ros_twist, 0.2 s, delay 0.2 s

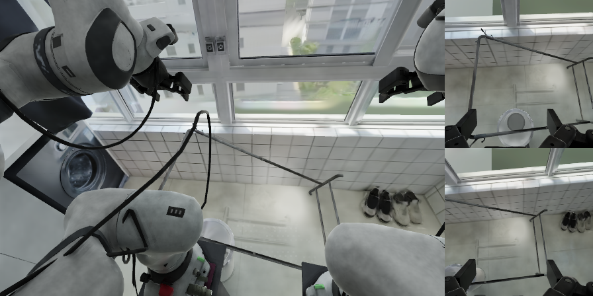R 349 -286 1504, 49 1 -87, -2 -100 -2, 88. L 344 284 1486, 45 -1 -89, 2 -100 3, 88. Camera -107 0 1809, 64 22 -74, 22 -97 -10

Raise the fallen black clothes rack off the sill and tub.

right_twist: {linear: {x: 0.000, y: 0.000, z: 0.000}, angular: {x: 0.00, y: 0.00, z: 0.00}}
right_gripper: {position: 0.088}
left_twist: {linear: {x: 0.069, y: 0.054, z: -0.037}, angular: {x: 0.02, y: 0.11, z: 0.04}}
left_gripper: {position: 0.088}
